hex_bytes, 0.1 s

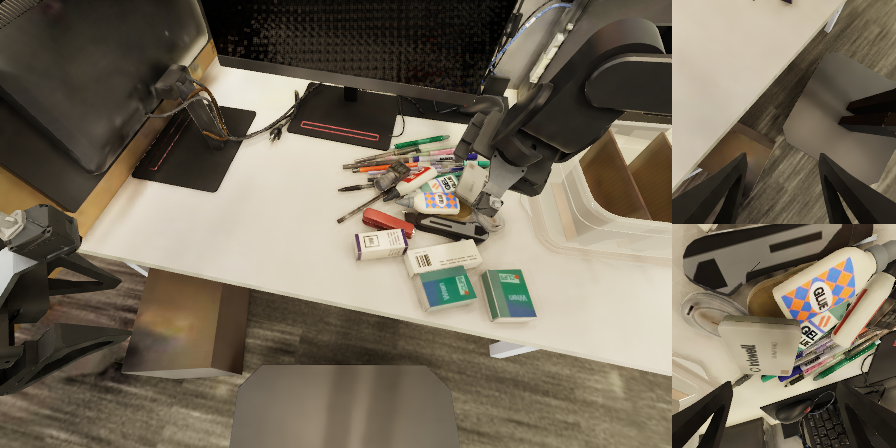R 240 375 319, -1 93 36, -86 -19 47, 82. L -217 291 73, 43 87 24, 49 0 -87, 56. Base. Camera 461, 0 87 50, 100 0 0

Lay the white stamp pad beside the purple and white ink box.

7F47F08238008008002C67F38078007F67E980B6D9800800800
